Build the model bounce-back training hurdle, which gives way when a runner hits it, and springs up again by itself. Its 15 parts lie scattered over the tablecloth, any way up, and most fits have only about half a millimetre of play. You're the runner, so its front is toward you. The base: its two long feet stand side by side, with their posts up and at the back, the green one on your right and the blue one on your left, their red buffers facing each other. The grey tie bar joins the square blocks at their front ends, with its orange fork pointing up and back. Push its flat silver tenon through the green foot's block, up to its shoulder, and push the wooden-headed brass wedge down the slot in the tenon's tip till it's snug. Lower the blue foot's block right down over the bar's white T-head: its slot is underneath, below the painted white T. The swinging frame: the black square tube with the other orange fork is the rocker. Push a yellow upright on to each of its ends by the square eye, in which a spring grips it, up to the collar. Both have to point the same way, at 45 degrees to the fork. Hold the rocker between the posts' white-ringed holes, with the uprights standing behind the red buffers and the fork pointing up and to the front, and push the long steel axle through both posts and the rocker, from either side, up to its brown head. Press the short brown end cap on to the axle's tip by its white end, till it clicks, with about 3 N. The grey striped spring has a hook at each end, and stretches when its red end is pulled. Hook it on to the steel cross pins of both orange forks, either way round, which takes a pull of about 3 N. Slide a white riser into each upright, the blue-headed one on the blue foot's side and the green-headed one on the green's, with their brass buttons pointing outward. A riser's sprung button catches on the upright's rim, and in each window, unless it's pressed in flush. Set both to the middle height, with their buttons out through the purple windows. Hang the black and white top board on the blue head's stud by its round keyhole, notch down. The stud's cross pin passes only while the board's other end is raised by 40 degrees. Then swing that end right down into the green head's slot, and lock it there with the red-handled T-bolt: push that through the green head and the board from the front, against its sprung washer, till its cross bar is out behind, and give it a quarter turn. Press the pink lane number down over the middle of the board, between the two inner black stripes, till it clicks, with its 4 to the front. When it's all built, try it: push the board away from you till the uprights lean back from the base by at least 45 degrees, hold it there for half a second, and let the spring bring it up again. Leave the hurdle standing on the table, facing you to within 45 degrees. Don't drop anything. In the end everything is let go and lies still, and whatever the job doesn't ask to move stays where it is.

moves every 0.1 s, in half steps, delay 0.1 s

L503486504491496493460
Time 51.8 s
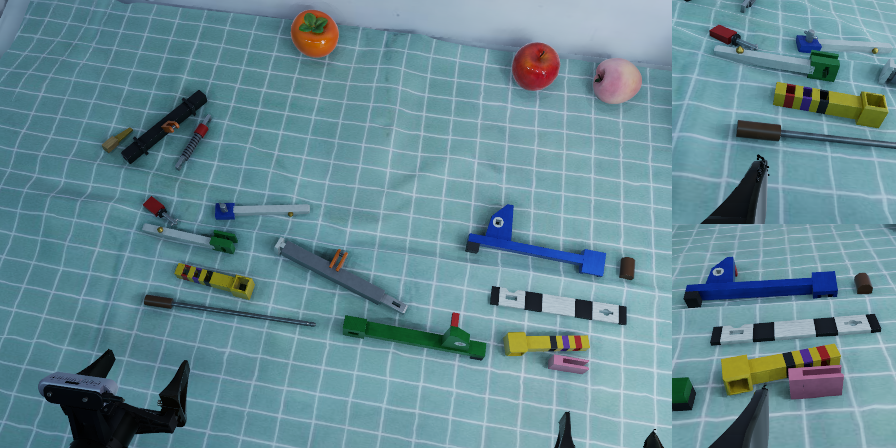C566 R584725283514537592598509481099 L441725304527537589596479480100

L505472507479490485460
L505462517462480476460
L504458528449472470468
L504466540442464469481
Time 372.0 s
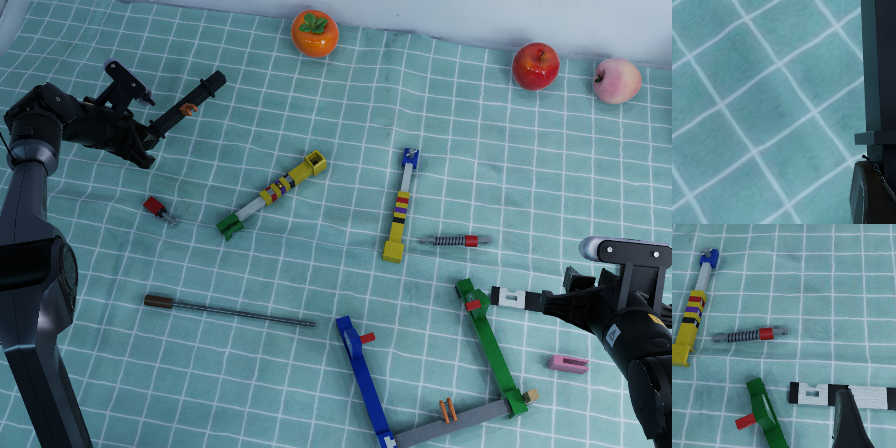C566 R571694323498573568599510492033 L430739394539583539570500428018

R431544627480506503500 L622428456516504497490
R427556621480506503500 L619434446515504495490
R423570610482508501500 L609466434509504494490
R419578600484508499500 L601494423503504495490
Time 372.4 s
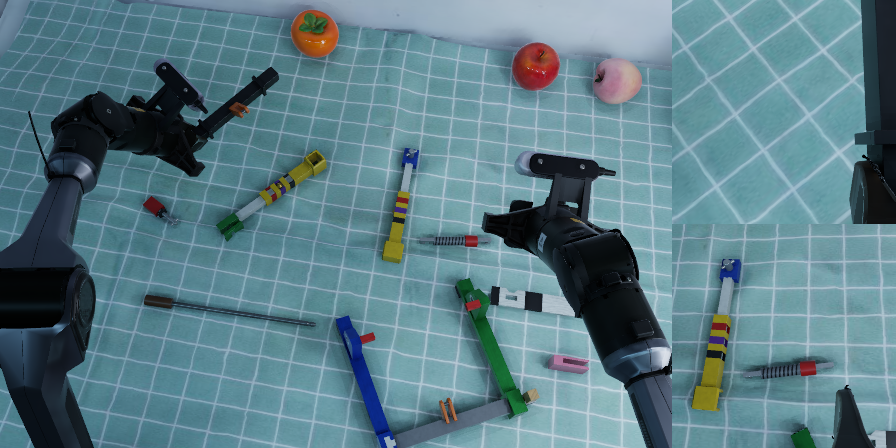C566 R558702345498580560599511488033 L451728386542580543566506425018

R417588588485508496500 L591530410495504497490
R416596583487506496500 L583552401488502500490
R416602570487508496500 L572564393486502500490
R417608562489508496500 L563566386484502503490
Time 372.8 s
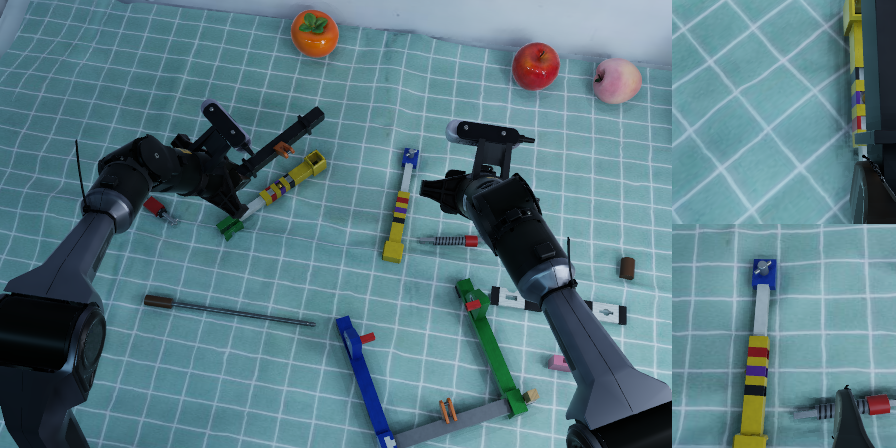C566 R543719361501585553598509485033 L467733370545581539563502423018

R421608547489508496500 L549566389487504504490
R427606538491508493500 L540564394488504504490
R445584525493506495500 L524562423492502503490
R460564515495506495500 L512560449
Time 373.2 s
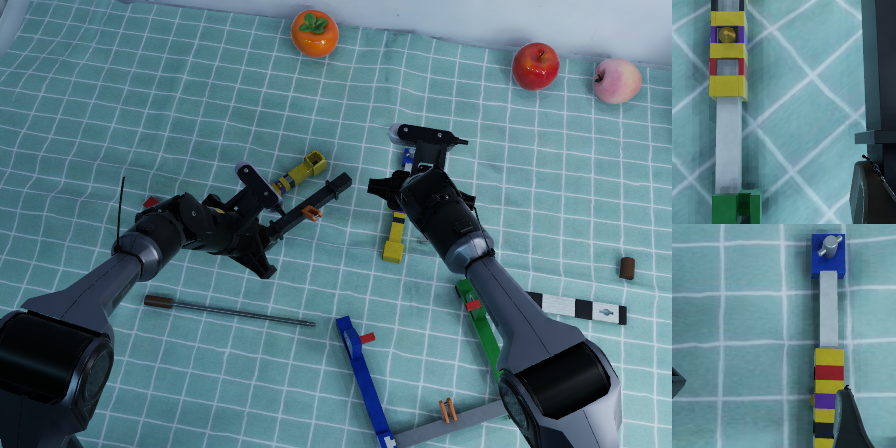C566 R529738369504588548598506482033 L476744351544585530561496421018

R481532507497504496500 L502546477
R496510503 L496540490501500504490
R506498501 L495528495
R508494501 L495518495
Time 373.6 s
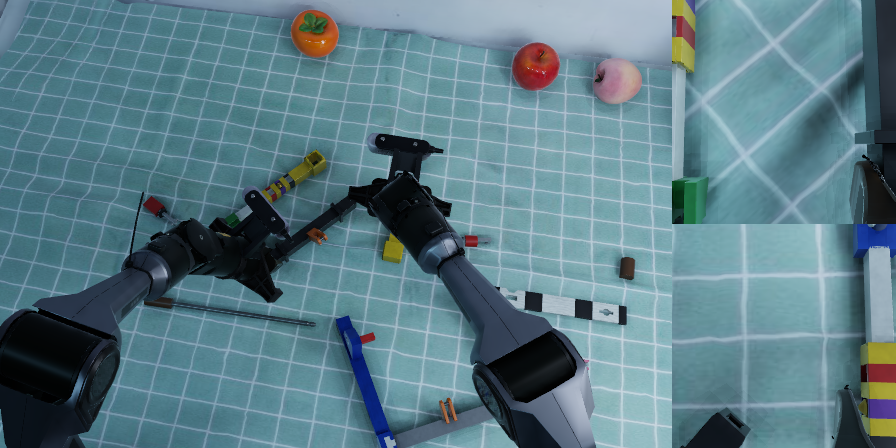C566 R524745370505588547598504481033 L477750347544585530561496421018

R506494501 L495512495
R506494501 L497512494
R506496499 L497510494
R506498499 L497510494
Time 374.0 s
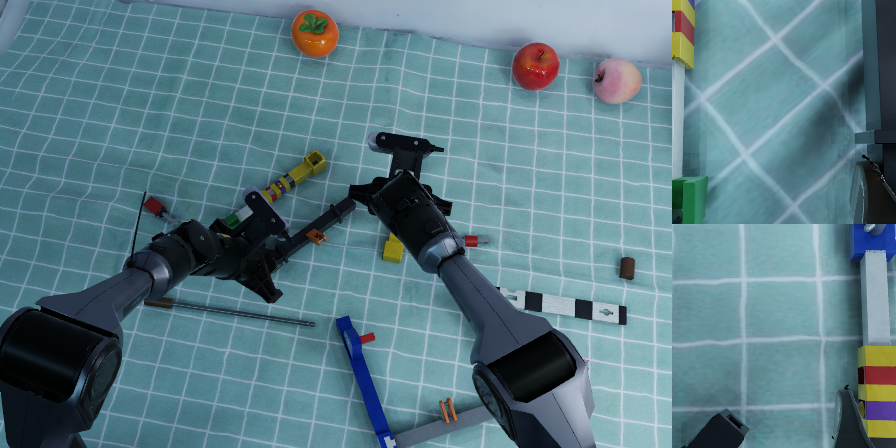C566 R525744370506588547598504481033 L477751347543585530561496421018

L497510494
L497506496
L498504498
hold
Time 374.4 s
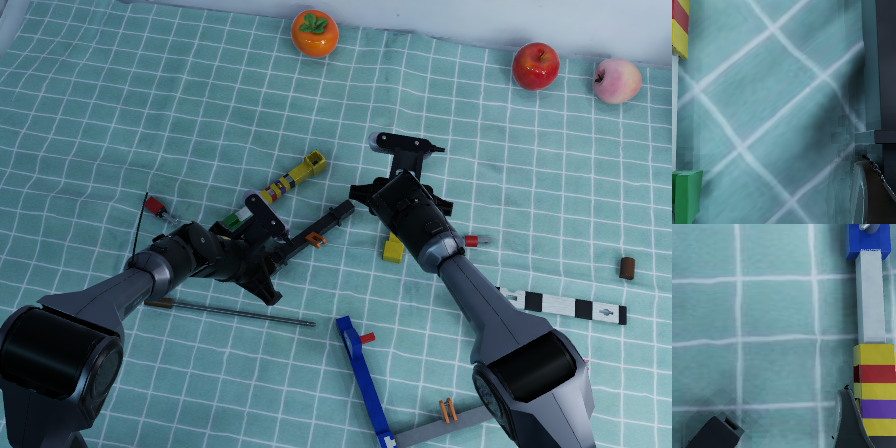C566 R525744370506588546598503480033 L476752346543586529562496421018

hold
L500506500
L498514500502498500490
L498512500
L500506500
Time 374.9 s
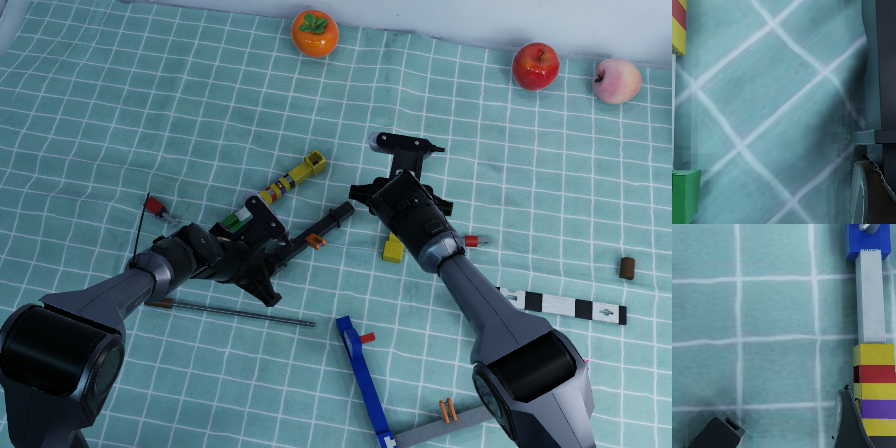C566 R525744370506588546598503480033 L476753346542586529561497421018

hold
hold
L500500500500500500517
L500498500500500500517
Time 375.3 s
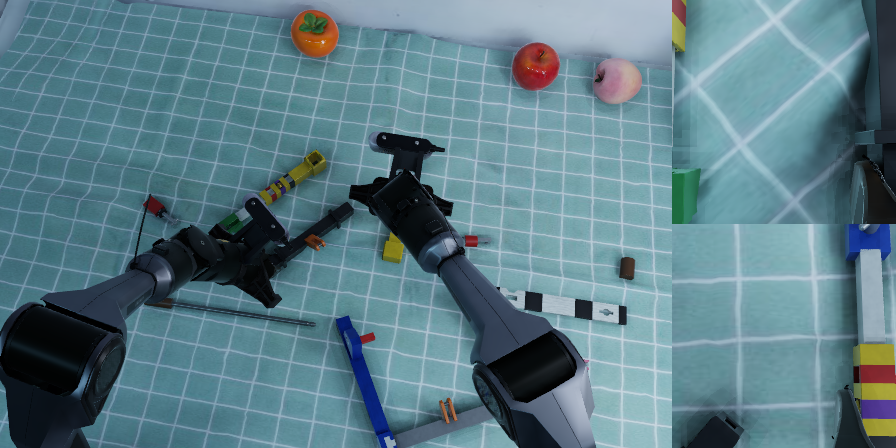C566 R525744370506588546598503480033 L476754346542586530562497421019

L500500500500500500513
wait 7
R503512508
R507522517
R510538525500502500500
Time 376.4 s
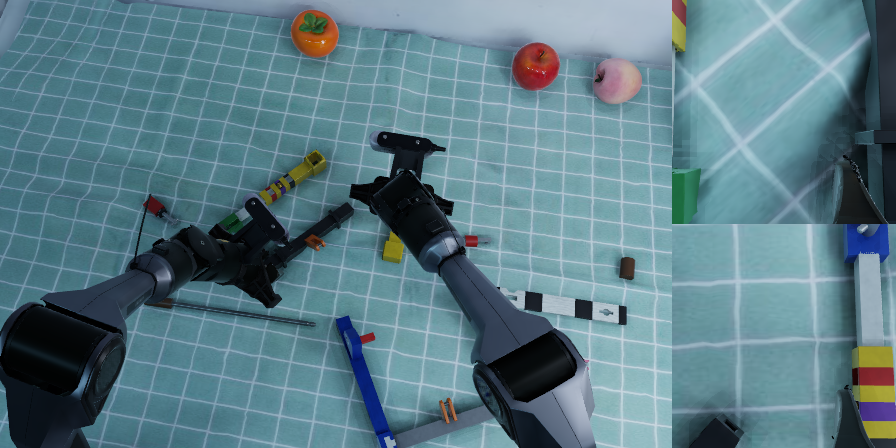C566 R525744371506588547598503480033 L476754346542586530562497421033

R508548527
R504548526
R500542524
R497530521
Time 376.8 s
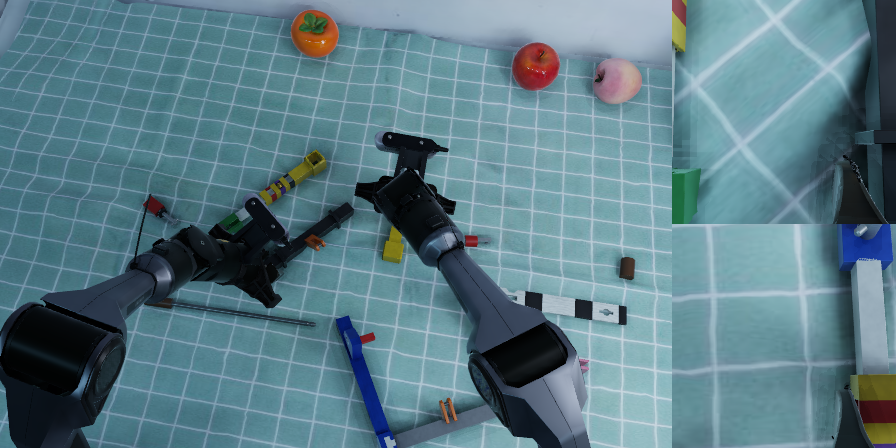C566 R528751374508589545597503478033 L476754346542586530562497421033

R497522517
R496514511
R495508509
R495506507
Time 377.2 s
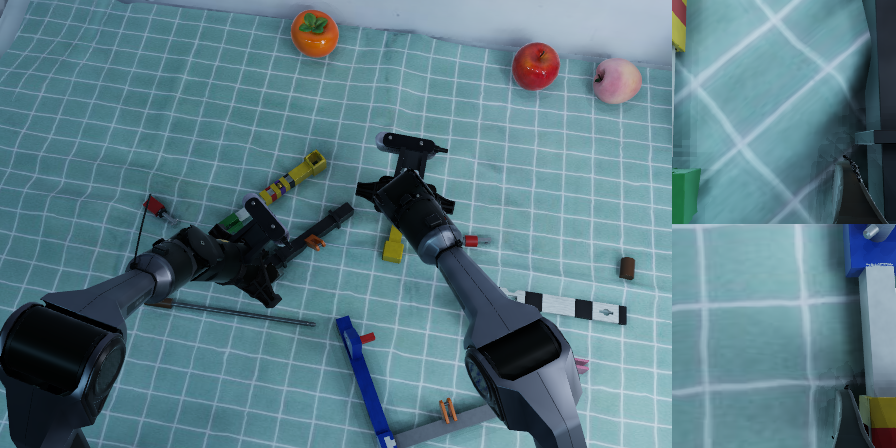C566 R528754375508589545597503478033 L476754346542586530562497421033

R495504505
R495504505
R495504505
R496504503502498500466
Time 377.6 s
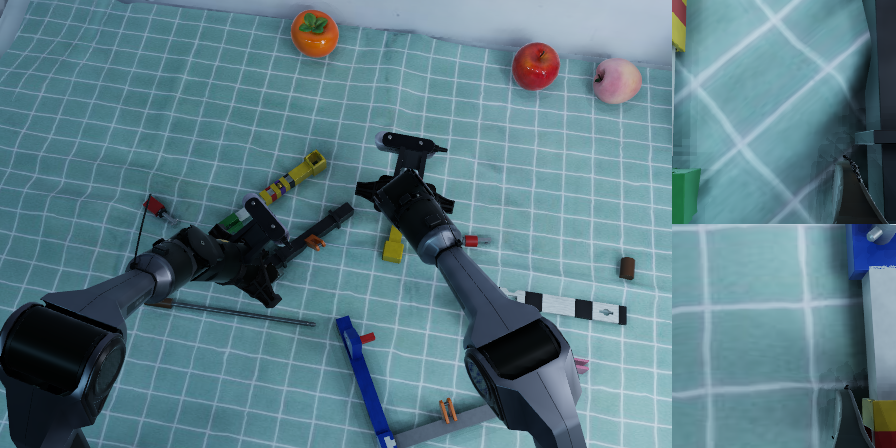C566 R528754376507589546597503478033 L476754346542586530562497421033

R498502502502498500466
R498502500502498500481
R500502498500500500483
R500504498500500500483
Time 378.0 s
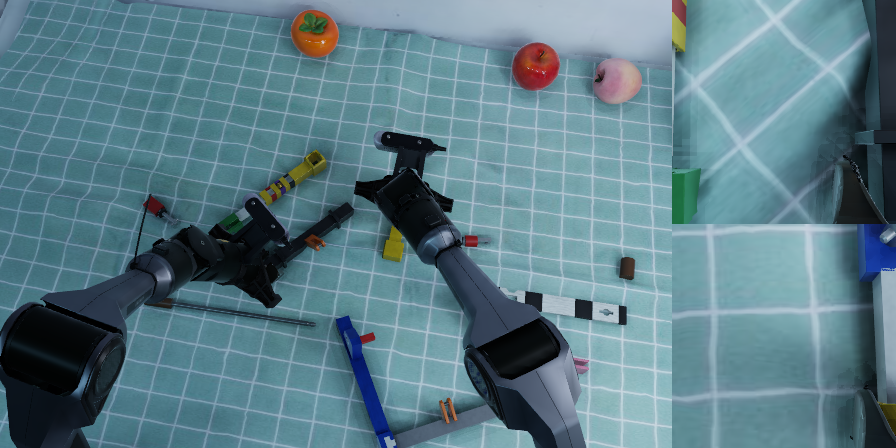C566 R527754377507588547598504479018 L476754346542586530562497421033

R500504498500500500483
R499504496
R499504496
R500502498
R502504498
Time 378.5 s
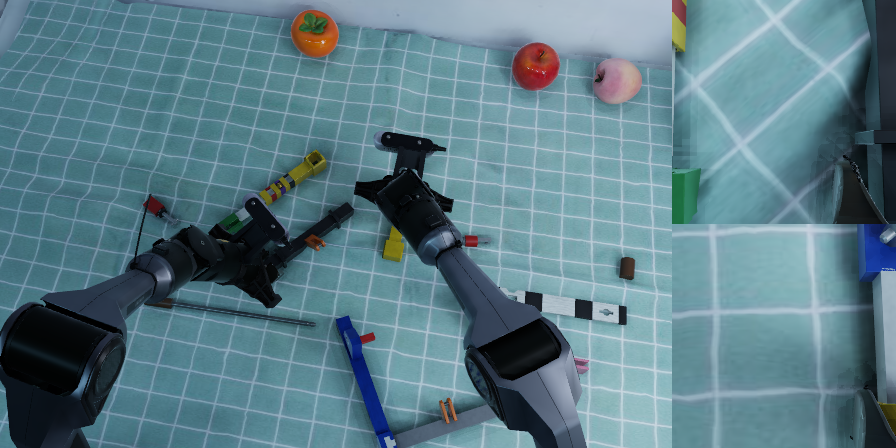C566 R527754377506588548598504480018 L476754346542586530562497421033

R502504498
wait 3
R498484500 L495486497
R496466501500500502490 L492474491
R495444493499496506490 L488452486499498496500
R490422487498492514490 L485436480497496492500
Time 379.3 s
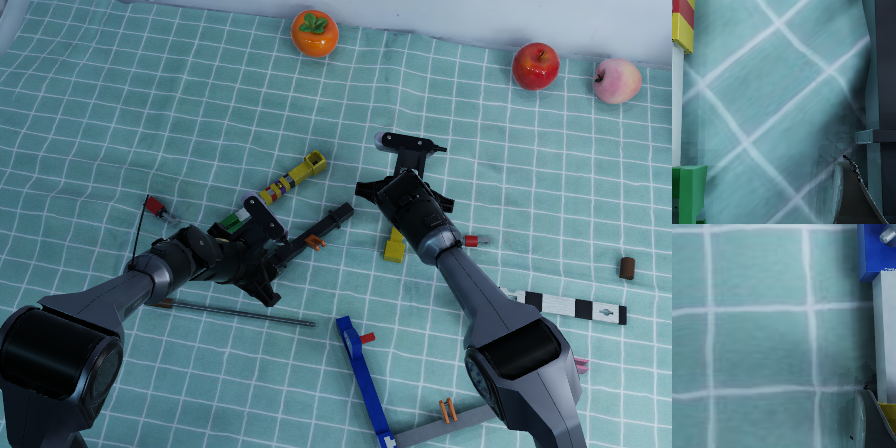C566 R528754376507588546598503479018 L476752346542585531562498421033

R479392471499486529490 L509426478487486482509
R475378456498482539490 L531424479479474473509
R473372444500480549490 L568412481469464460500
R468366440507480554490 L592400483462458452500
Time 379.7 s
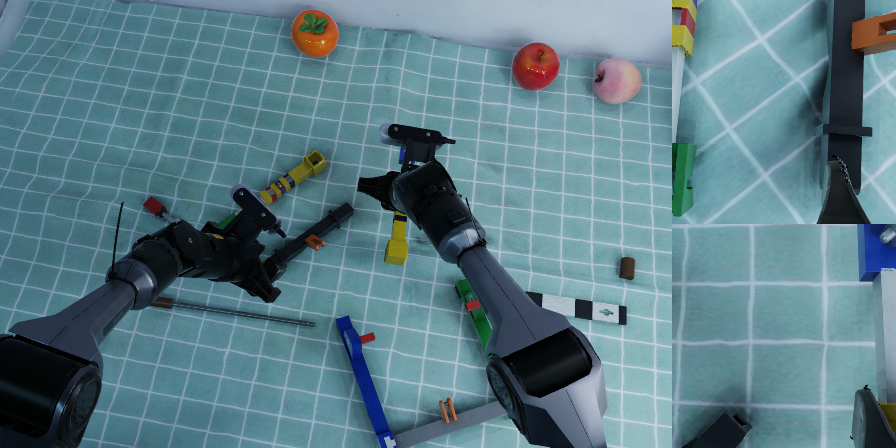C566 R525741370492590543598515486018 L478741343548583529568486428041

R472360440513482555490 L609390474455458445500
R474356441517484554490 L616384465448458442500
R481360446522488551490 L612376453442462445500
R488366451524492547490 L609372446439466447500
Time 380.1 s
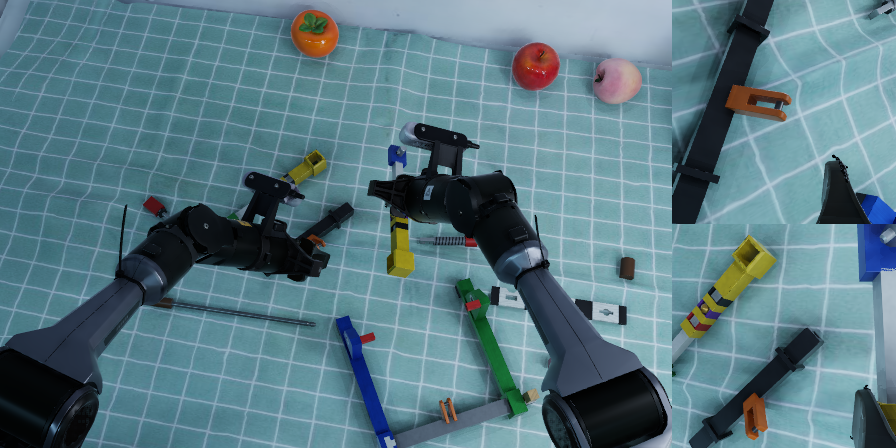C566 R521722359464583543591542496018 L495725340564573524574451454041

R494388462523496539490 L598374440440472453500
R498408474521500529490 L587380435442478457500
R498436488515500520490 L564402443452486467500
R498456500512502512490 L547420454461492474500
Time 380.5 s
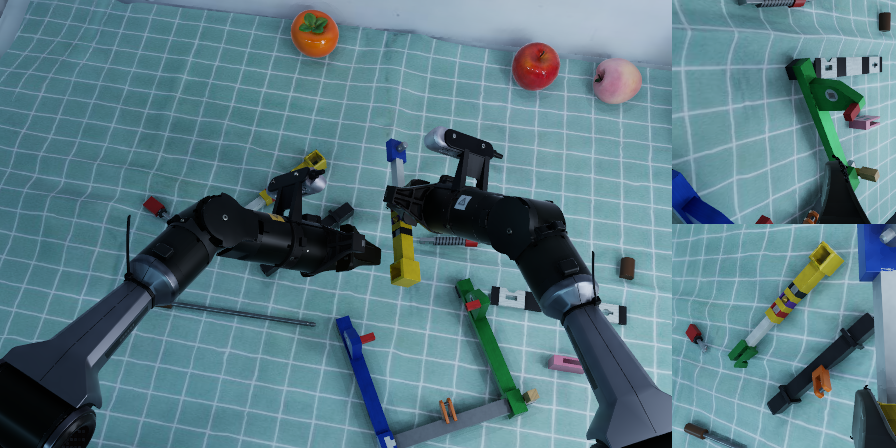C566 R520709352448571548581558502018 L511707332577562513563424487041

R499466506509502507490 L526448471477496485500
R499470506507502505490 L512468486490498491500
R499470506507502505490 L505480493
R499470506507502505490 L501482496
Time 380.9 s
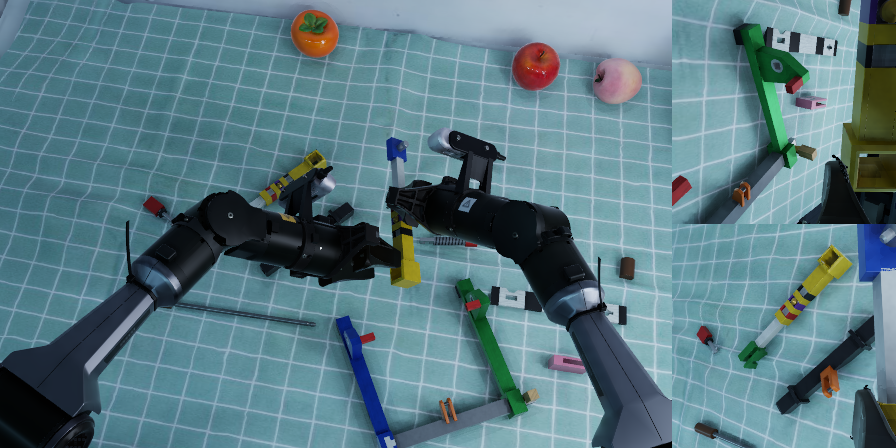C566 R520707351447569549580559503018 L515701328581558509558418499041

R499472506507502505490 L501484496
R499478506505500505490 L502484498
R499484506 L502488498
R499492504 L502490498
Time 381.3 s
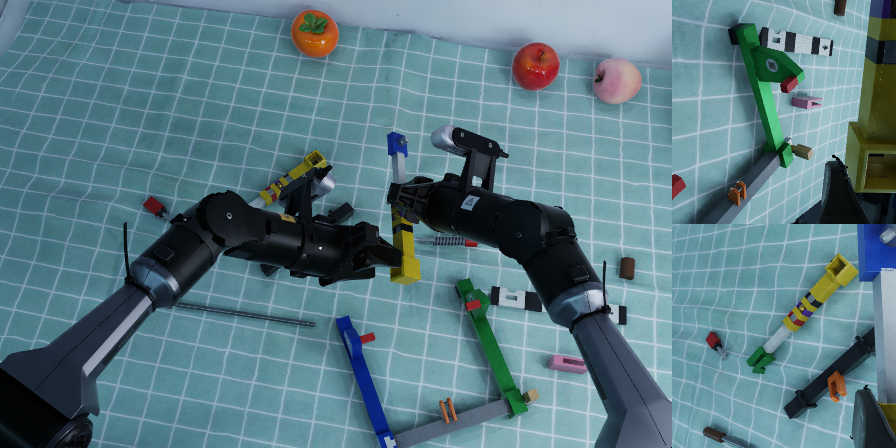C566 R520705352446567551579561504018 L515699328582557509557418499041

L500494498
hold
hold
hold
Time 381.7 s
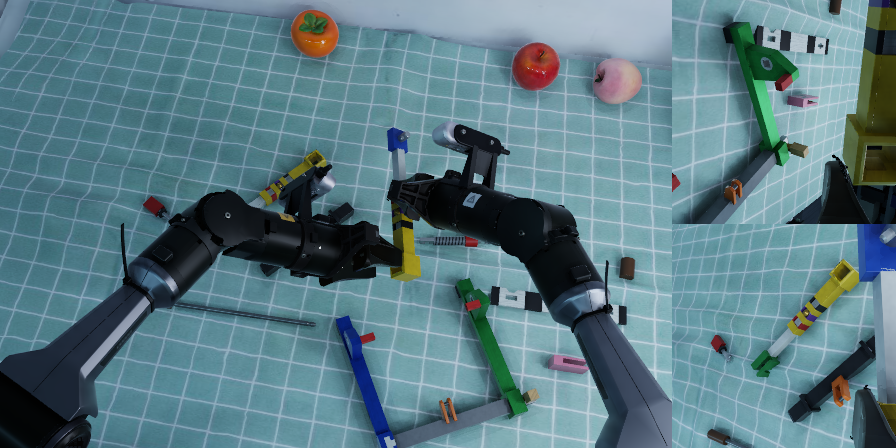C566 R520704352446566552579561504018 L515699327582556509557418499041

hold
L512508502
L525516504
L535524504
L538532508
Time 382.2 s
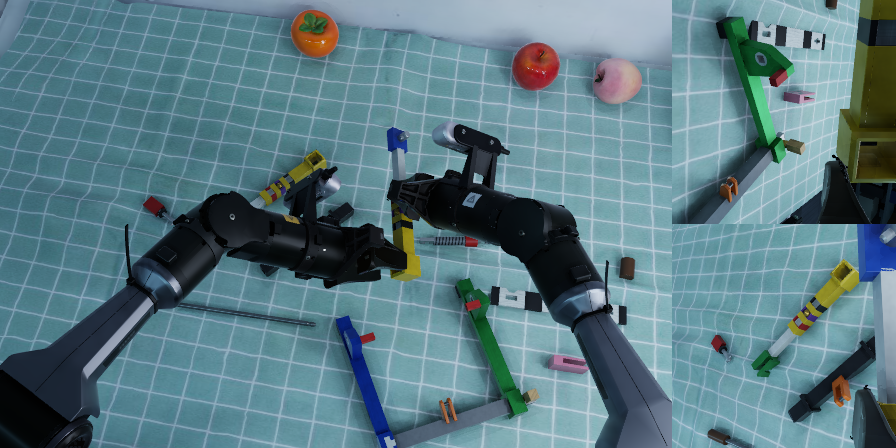C566 R520704352446566552579561505018 L517699326583556507556417498041

L532530511
L524526510
L514518510
L508514509
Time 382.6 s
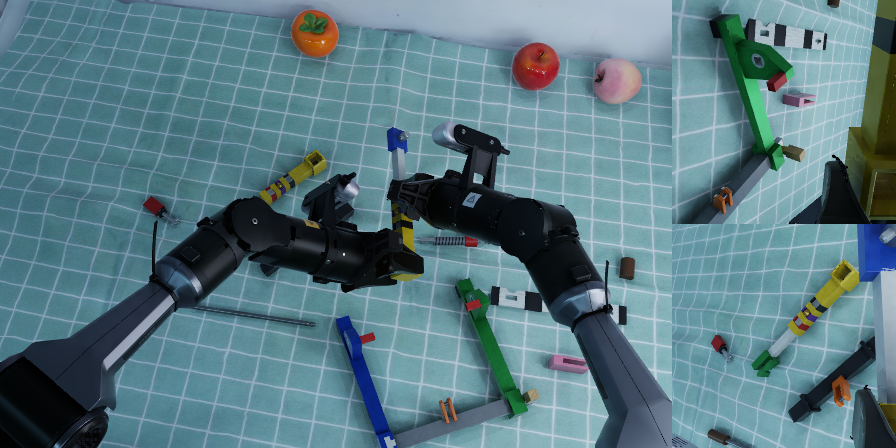C566 R520704352446566552579561505018 L522702326583556507556417499041

L504512510
L504512510
L501512508
L501512508
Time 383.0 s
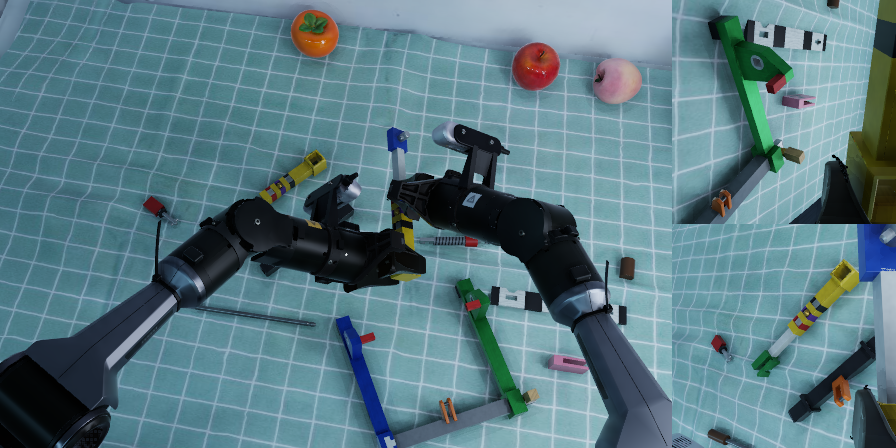C566 R520704352446566552579561505018 L523702326583556507556417499041

L501510506503498504460
L501508504502498502460
L500504502500500502474
L500502500500500502475
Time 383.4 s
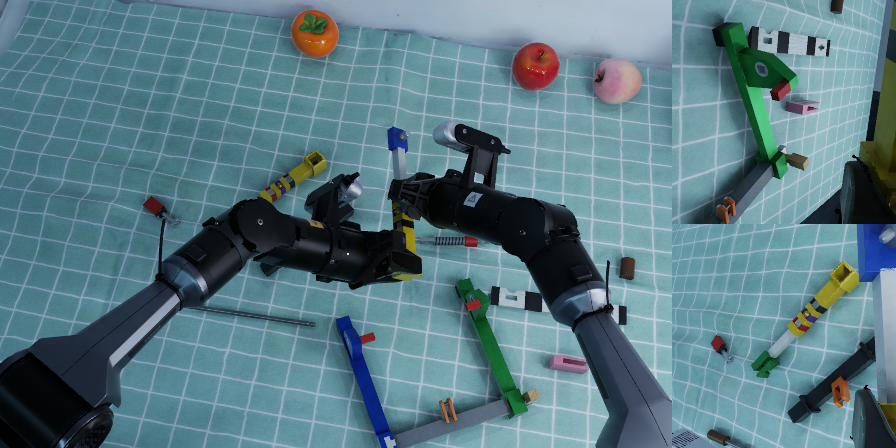C566 R520704353446566552579561505018 L523703327582556508556417499026

L500502500500500502475
L500502500500500500475
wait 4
R500502498500500500514
R500502498500500498512
R500502498500500498509
hold
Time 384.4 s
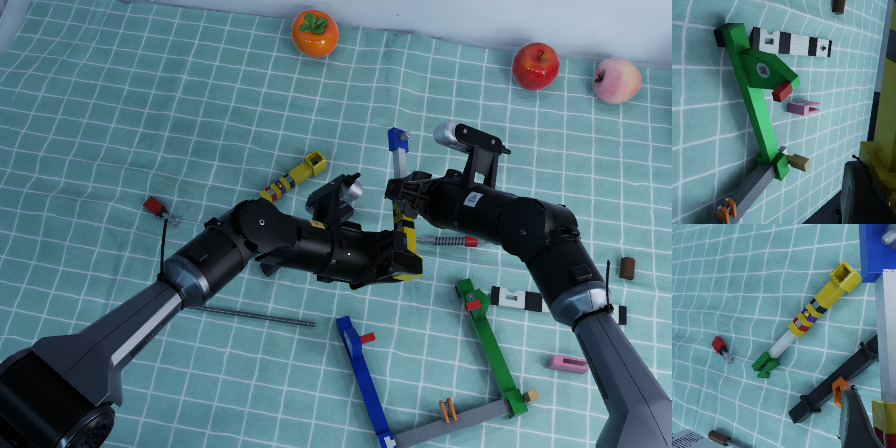C566 R520703353446566552579562504028 L523704327582556508557418499026

L498496498
hold
R509490490
R517480483
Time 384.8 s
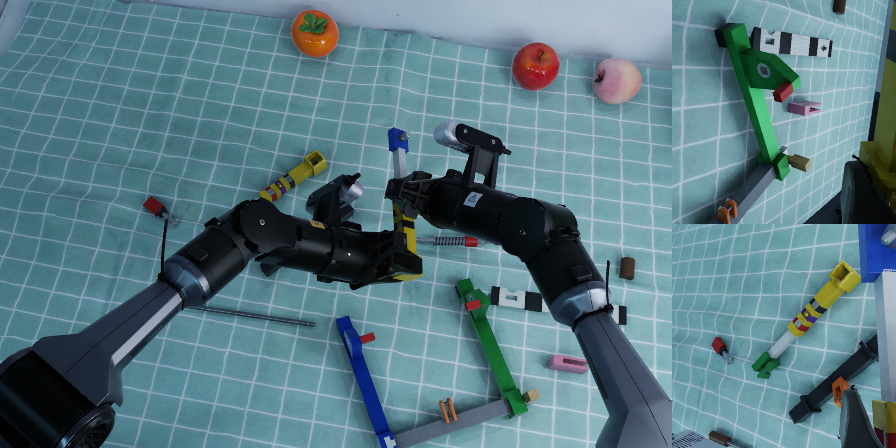C566 R520704353446566552579562504028 L523704327582557508557418499026

R524470474
R531464469
R525476478
R518490487
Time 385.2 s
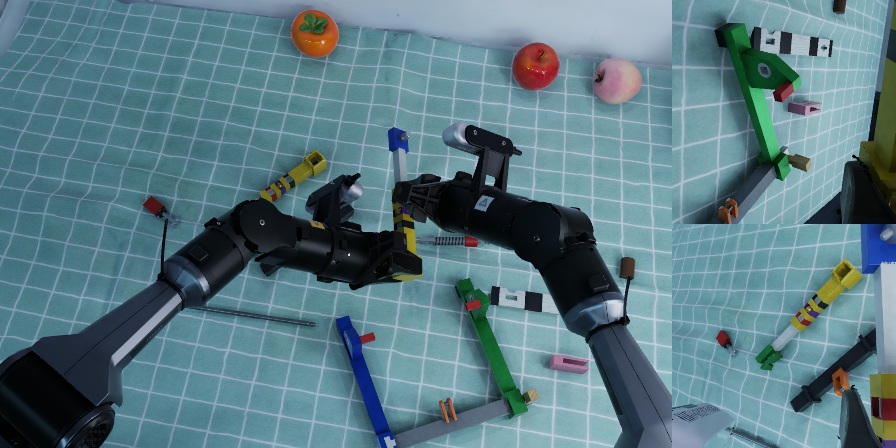C566 R522698349445566552579561506028 L523704327582557508557418498026

R511502494
R510506496
R510504498
R510504498
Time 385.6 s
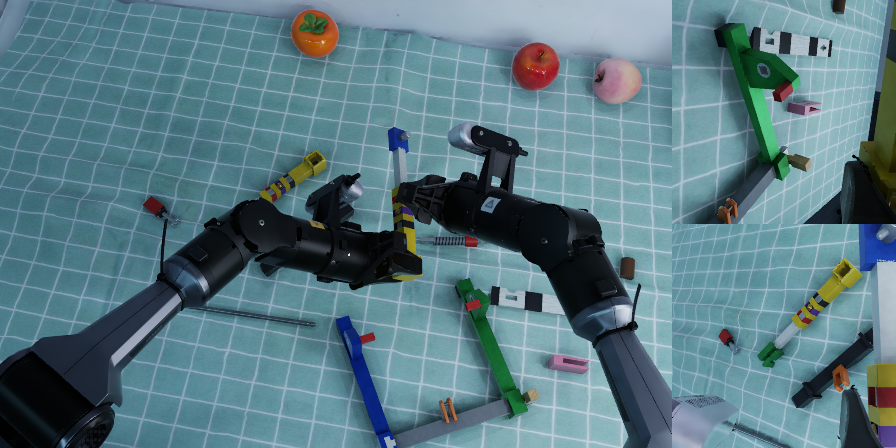C566 R523697348445566552579561506028 L523704327582556508557418498026

R508504499
R504502499
hold
hold
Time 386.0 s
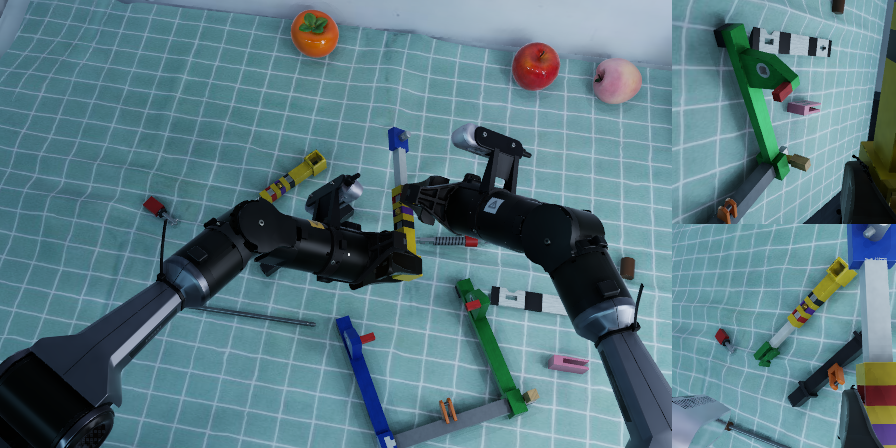C566 R524698348446566552579561505028 L523704327582556508557418498026

hold
R510526513502508489500 L470490493499498496490
R523554527502514477500 L441480485501498492490
R532582546512518464500 L422452482510496486490
R534600561521520454500 L422430478519496483490
R506610562529504455500 L452394490532496483490
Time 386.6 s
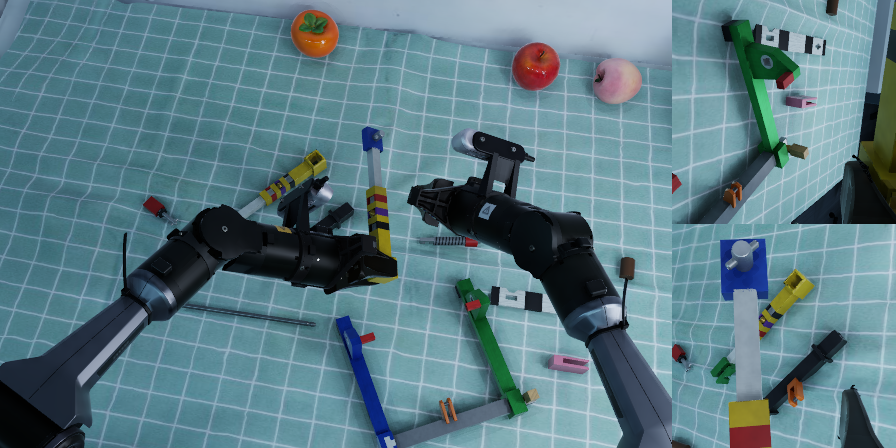C566 R529706352459571557587550500028 L514699325584552512553415497026

R479610558534490458500 L480368501542496483490
R444600540533472466500 L499346506546494482490
R423592523528464475500 L503334508547492480490
R390592496537448478500 L500332500547490480490
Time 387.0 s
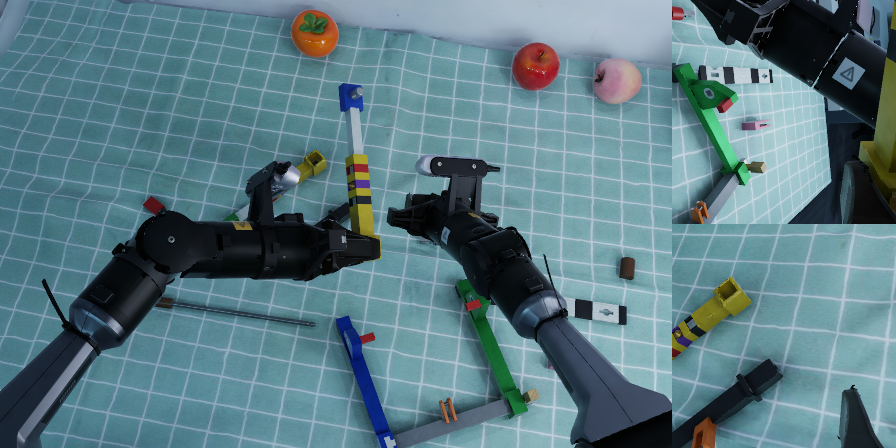C566 R528725359473570566596527510028 L509677324589539523544413480026

R365600477545434477500 L495330495545490478490
R361580458550432482500 L490336485543490477490
R372556446549438490500 L484338478541490477490
R401528449538452498500 L493382483527492481490
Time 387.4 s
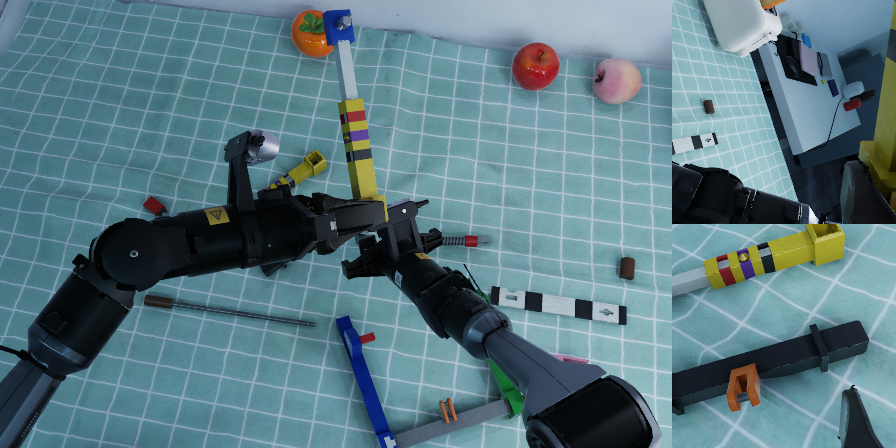C566 R509740355458561568589511544028 L509650322591521534535415459026

R420514456531462503500 L502424489516496487490
R451506473519476503500 L527508506492504501490
R471502486511488502500 L546572519475510510490
R483500495506494501500 L556616523464514518490
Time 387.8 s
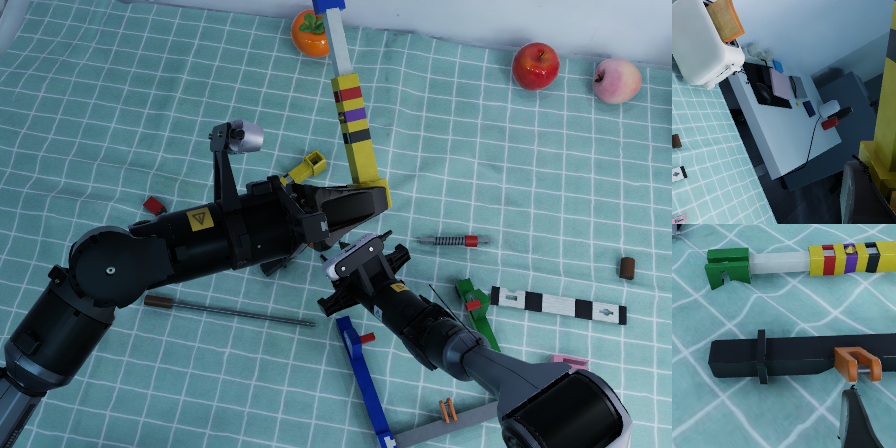C566 R498743349446551567579504561028 L509640320592514536530417454026

R487500496 L560638521459516521490
R489502498 L551618512464514516490
R489502498 L537592506472510513490
R491502497 L523552502483506507490
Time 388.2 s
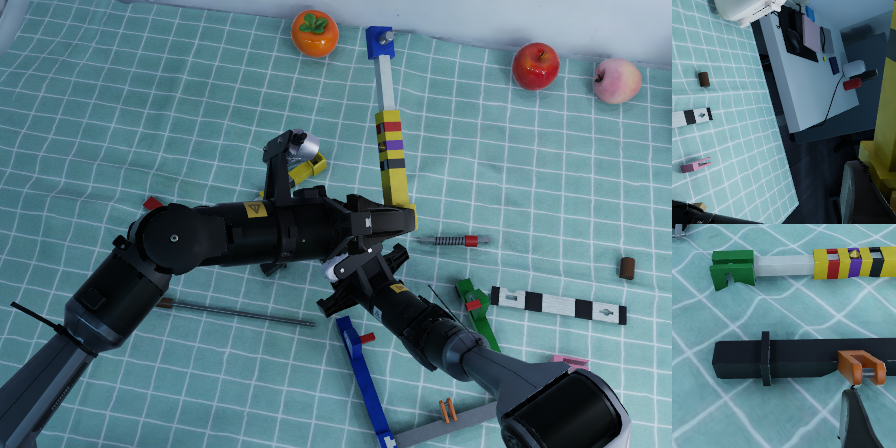C566 R498743349445550567578503562028 L517660323592530525537412469026

R493502497 L514524500492504501490
L510510500
L508508501
L508508501
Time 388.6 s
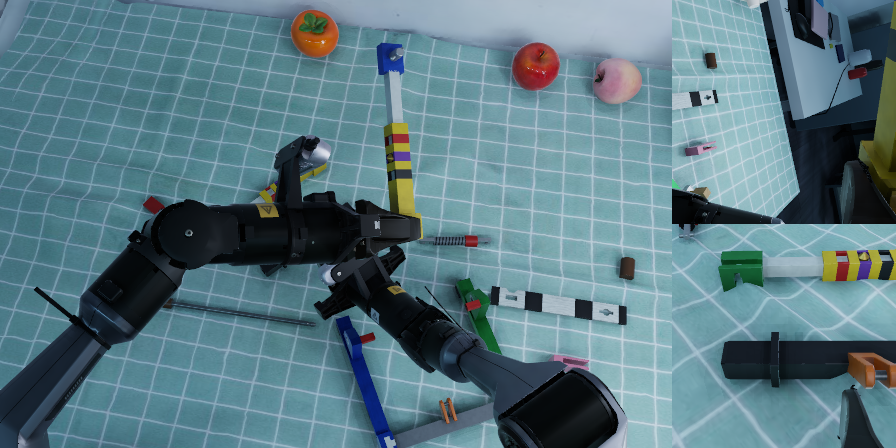C566 R497743348444549567577502563028 L518663323592532522537411472026

L506508501
L507508503
L505506503
hold
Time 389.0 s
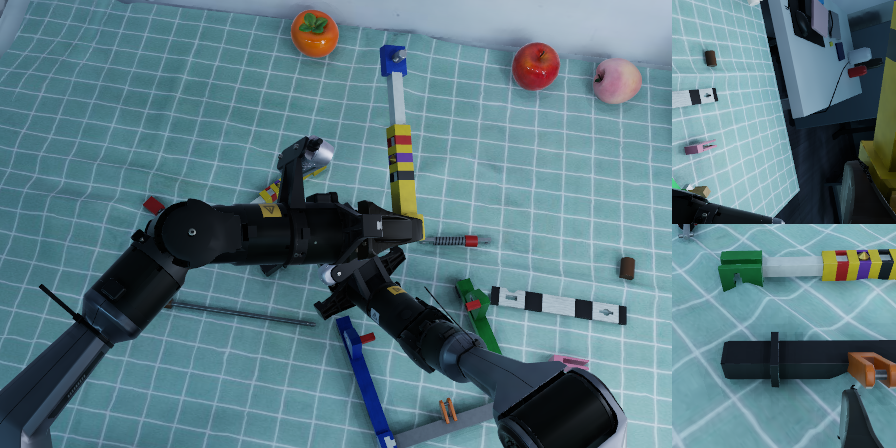C566 R497743348444549567577503563028 L519664323592532521537411473026

hold
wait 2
R494506511
R487512522498498500500
R477516532
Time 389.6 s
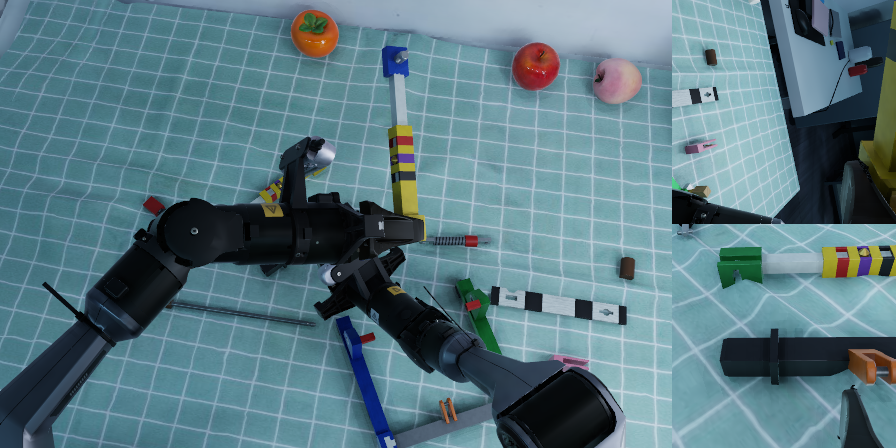C566 R496744349444550566577503563028 L519665323592532521537411473026

R472516539
R473518535
R475518530
R481512523
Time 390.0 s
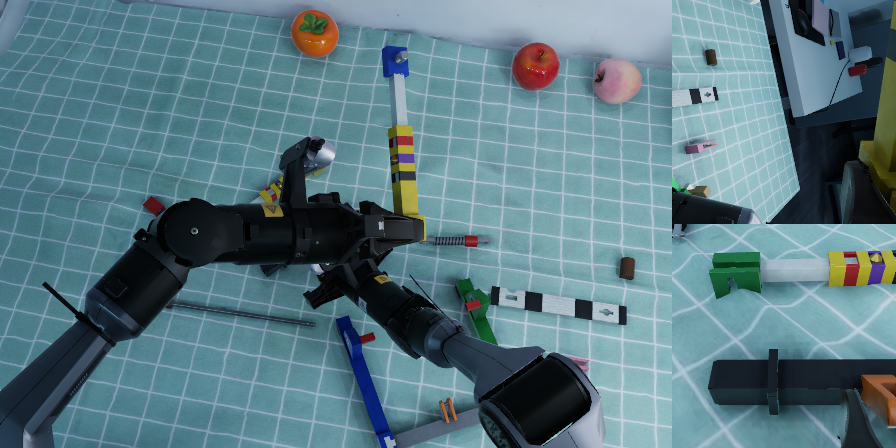C566 R492748354443549566577503564028 L519665323592532521537411473026

R487508518
R492502511
R493500507
R494498503
